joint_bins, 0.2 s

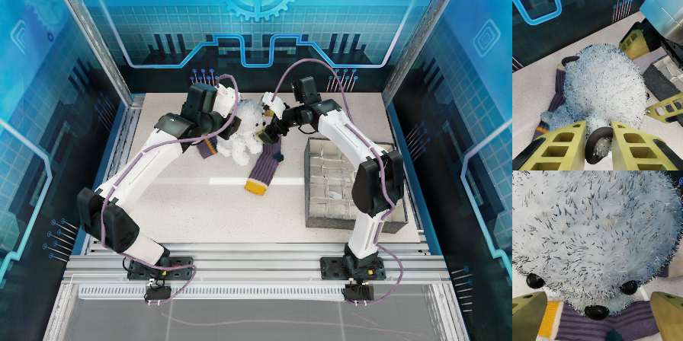R joints 22 108 95 -35 -38 -35, 412 -22 235, 24 78 -58, 95 -30 -1, 86. L joints -30 88 86 -35 6 4, 381 71 297, 63 -47 -62, -59 -81 0, 18. Camera -174 3 956, 50 0 -87, 0 -100 0

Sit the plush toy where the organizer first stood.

128 128 128 128 128 127 237 127 128 128 128 126 128 0
